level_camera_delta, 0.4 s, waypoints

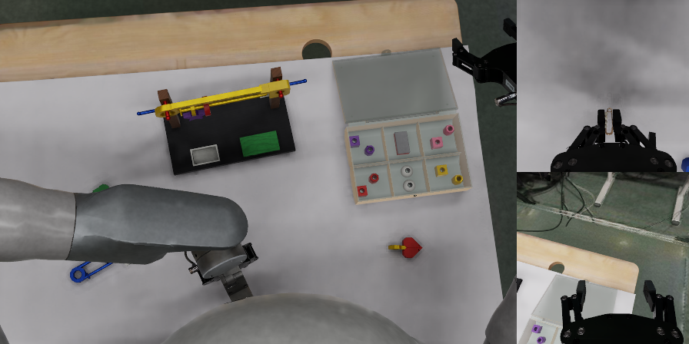R 307 943 362, -31 55 77, 93 0 37, 69. L -42 1133 62, 6 99 -10, -90 1 -44, 9. Camera 1190, 0 98 19, 100 0 0

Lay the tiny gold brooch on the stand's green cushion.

L466453507497477477491
